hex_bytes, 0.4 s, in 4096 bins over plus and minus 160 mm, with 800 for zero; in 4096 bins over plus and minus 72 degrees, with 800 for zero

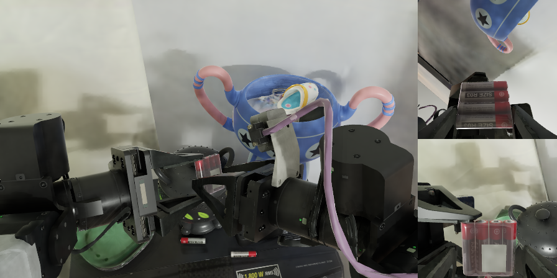R -3 395 289, -79 28 54, 60 48 63, 53. L -29 387 288, 88 23 41, -10 -75 65, 44. Camera 652, -2 74 67, 100 3 0

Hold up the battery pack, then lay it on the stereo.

7CB7FA7238117E67D0675800800800800800800A23
